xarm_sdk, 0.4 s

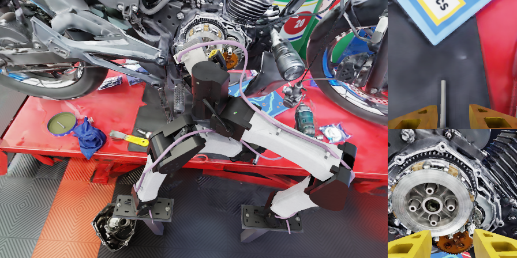R 300 36 457, 100 0 -1, 0 -86 52, 31. L 265 -127 59, 61 -12 -78, -12 -99 6, 24. Camera -197 41 856, 55 3 -84, 8 -100 1
right.set_servo_cartesian([300.0, 36.2, 456.5, 91.2, -58.9, 88.8])
right.set_gripper_position(281)
left.set_servo_cartesian([264.6, -127.0, 59.0, 175.4, -38.3, -3.8])
left.set_gripper_position(216)

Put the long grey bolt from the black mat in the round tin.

right.set_servo_cartesian([300.3, 36.0, 459.0, 91.7, -58.4, 88.7])
right.set_gripper_position(287)
left.set_servo_cartesian([266.1, -122.3, 16.7, 180.8, -34.6, -8.4])
left.set_gripper_position(225)
